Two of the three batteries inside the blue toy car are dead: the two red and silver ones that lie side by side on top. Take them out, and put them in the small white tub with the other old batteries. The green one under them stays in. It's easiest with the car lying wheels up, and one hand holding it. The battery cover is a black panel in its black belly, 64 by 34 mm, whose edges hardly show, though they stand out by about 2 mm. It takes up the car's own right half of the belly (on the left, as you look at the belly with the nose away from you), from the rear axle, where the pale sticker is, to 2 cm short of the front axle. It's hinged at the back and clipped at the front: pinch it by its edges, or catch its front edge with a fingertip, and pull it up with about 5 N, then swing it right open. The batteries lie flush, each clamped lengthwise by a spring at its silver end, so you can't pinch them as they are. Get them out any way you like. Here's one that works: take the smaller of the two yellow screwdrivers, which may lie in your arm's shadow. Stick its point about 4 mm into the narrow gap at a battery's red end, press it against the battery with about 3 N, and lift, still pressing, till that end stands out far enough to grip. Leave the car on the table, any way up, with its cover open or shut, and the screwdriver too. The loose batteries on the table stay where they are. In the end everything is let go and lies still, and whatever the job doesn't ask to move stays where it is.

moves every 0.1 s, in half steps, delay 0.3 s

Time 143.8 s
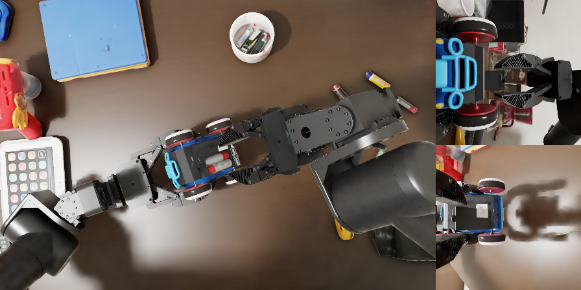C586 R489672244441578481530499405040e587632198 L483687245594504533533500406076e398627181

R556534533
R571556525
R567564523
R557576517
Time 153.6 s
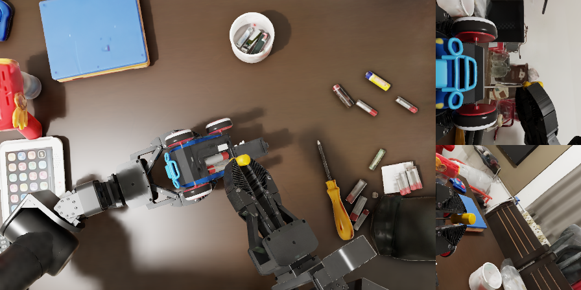C586 R494662244453523585574562525015e601627175 L483687245594504533533500406076e398627181

R500508498
R504508498
R506510500
R506510500
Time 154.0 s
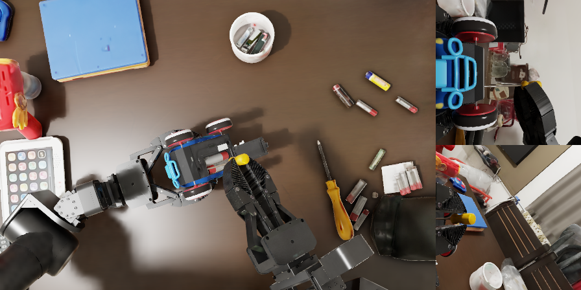C586 R494662244452523585574562525015e601627175 L483687245594504533533500406076e398627181

R506510500
R506508498
R510504500
R512502501
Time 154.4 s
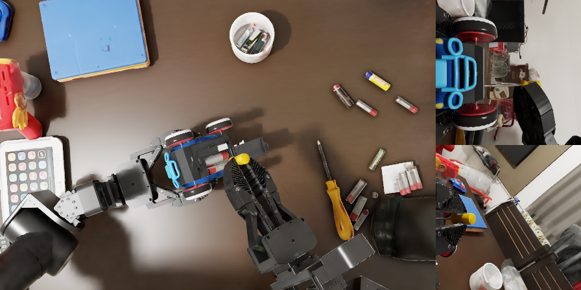C586 R494663244452522585574563525015e601627175 L483687245594504533533500406076e398627181

R512498503
R512498503
R514498503
R514498505
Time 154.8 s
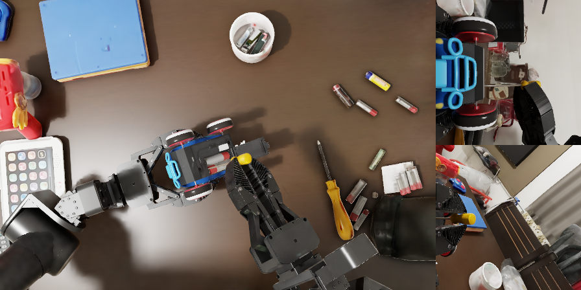C586 R495662244452523585574563525015e602626175 L483687245594503533533500405076e398627181

R512498505
R510498504
R504496502
R498494500
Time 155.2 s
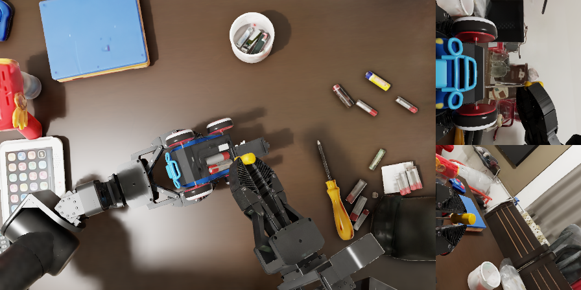C586 R496660245452523585574563525015e603625175 L483687245594503533533500405076e398627181

R494490498
R492488498
R498484500
R506480502
